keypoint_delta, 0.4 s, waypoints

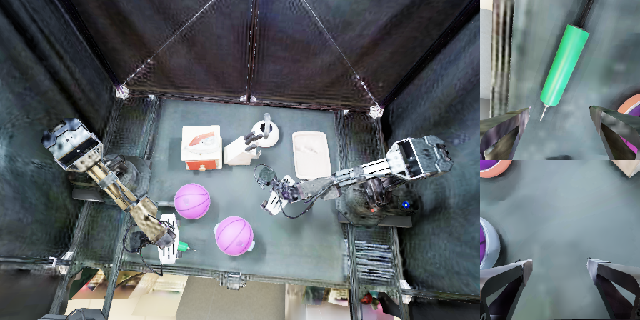R 118 959 245, -45 89 11, 55 18 81, 61. L -201 959 93, 1 100 0, -12 1 99, 61. Camera 1042, 2 92 39, 100 -2 0

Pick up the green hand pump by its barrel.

R500500500 L493546493527500498466500503
